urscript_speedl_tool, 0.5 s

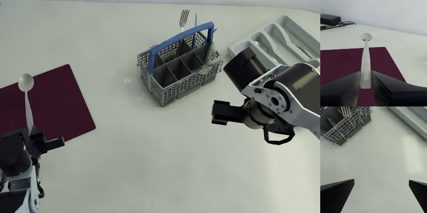R 197 590 267, 5 97 25, 99 -1 -16, 87. L -321 693 287, -28 48 83, 95 -1 32, 15. Camera 833, 1 89 46, 100 -2 0

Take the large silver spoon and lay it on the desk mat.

speedl(in_tool([0.000, 0.000, 0.000, 0.00, 0.00, 0.00]), a=5) # right
rq_move(0) # right
speedl(in_tool([-0.051, -0.048, 0.116, 0.04, 0.01, -0.03]), a=5) # left
rq_move(255) # left
